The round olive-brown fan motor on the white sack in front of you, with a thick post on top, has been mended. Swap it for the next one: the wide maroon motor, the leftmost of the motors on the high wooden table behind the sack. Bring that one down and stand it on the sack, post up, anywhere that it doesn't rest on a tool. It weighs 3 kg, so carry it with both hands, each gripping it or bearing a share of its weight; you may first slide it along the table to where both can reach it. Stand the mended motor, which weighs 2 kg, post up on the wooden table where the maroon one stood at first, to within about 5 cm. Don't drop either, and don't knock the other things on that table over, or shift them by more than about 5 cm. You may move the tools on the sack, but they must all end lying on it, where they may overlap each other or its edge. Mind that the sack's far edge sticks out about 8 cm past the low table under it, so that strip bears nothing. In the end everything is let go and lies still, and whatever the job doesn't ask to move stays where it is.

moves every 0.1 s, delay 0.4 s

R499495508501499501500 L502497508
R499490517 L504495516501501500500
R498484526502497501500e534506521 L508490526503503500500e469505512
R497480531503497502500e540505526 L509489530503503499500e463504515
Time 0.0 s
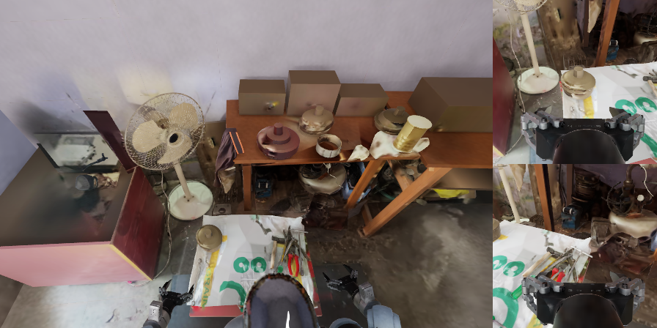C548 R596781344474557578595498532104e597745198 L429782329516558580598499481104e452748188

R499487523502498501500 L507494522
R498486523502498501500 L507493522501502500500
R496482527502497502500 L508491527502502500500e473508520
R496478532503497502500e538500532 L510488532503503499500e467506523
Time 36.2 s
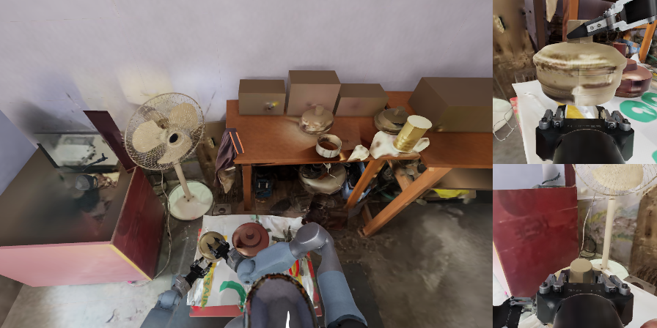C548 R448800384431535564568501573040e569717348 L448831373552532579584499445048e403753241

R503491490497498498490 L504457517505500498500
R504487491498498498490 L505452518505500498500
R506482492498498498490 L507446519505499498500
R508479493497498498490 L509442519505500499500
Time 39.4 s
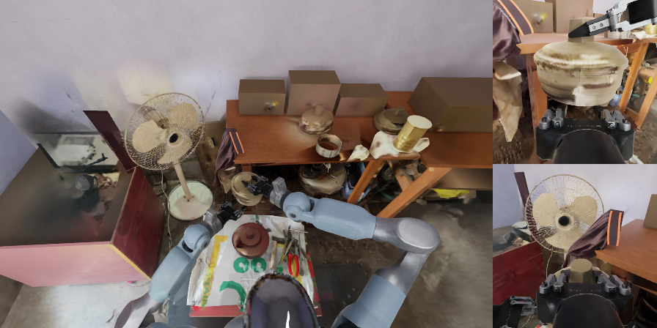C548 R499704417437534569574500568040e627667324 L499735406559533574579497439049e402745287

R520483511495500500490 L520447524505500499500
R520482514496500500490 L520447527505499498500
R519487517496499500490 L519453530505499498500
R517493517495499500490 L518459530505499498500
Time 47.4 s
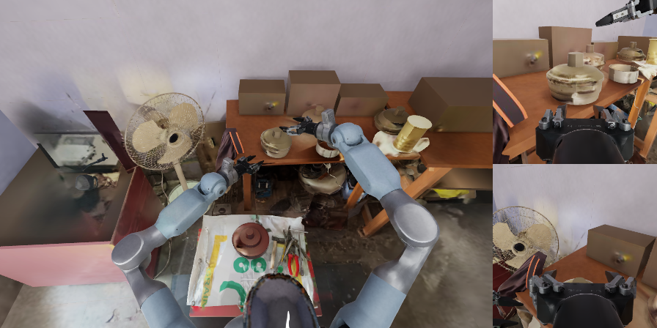C548 R544663462439533572576499565089e617649322 L515701441563528573576500435049e407692321

R509518500495502500500 L498499500e498492498
R508518500495501500500 L498499500
R508520500495501500500 L498499500
R509520501495502500500
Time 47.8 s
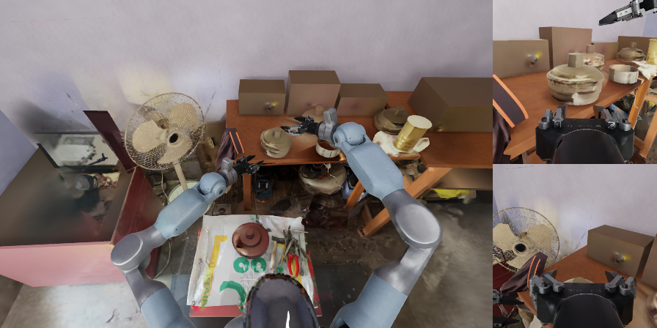C548 R545662461439534571576499565089e617647321 L515701441563528573576499435049e407691321

R506515500496501500500
R503508500
R502504500
R501502500
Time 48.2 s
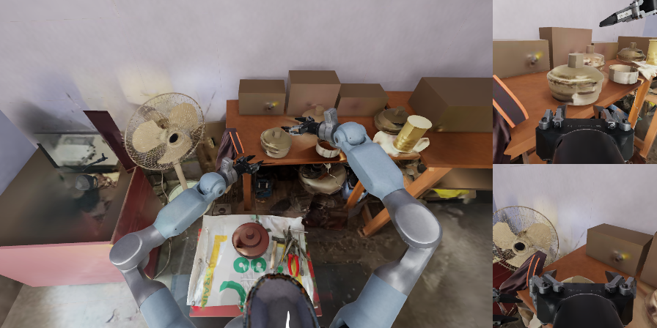C548 R546665461439536571576500565089e616647321 L515700441563528573576500435049e406690321

R501502500
hold
hold
hold
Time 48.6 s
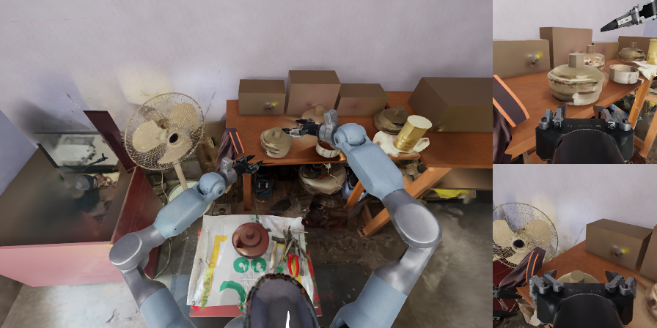C548 R546666461439537570576501565089e617647321 L515701441562528573576500435049e406690321

hold
hold
hold
hold
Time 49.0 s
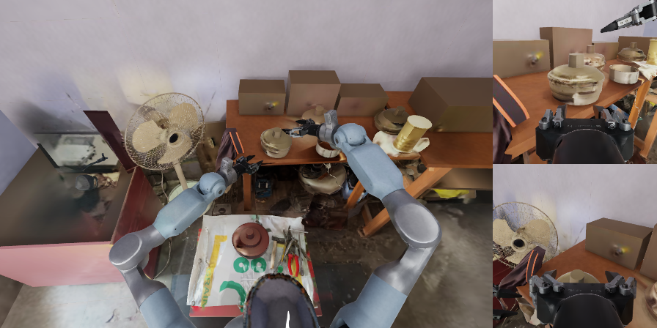C548 R547667461439537570576502565089e617647321 L515701441562528573576500435049e406690321

hold
hold
hold
hold
